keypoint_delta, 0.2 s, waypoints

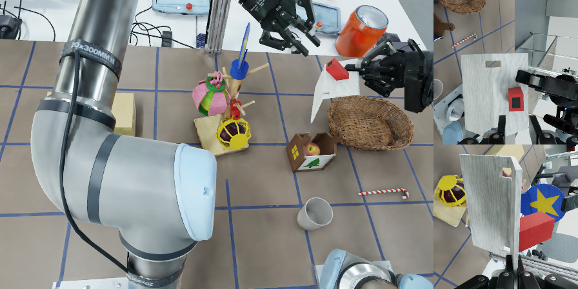R 374 472 500, -66 58 47, -47 -81 34, 5. L 259 429 511, 83 42 -37, 47 -88 3, 27. Camera 954, 12 86 50, 99 -14 0

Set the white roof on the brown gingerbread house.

R498499498496494501500502497 L500500500498504500502496500
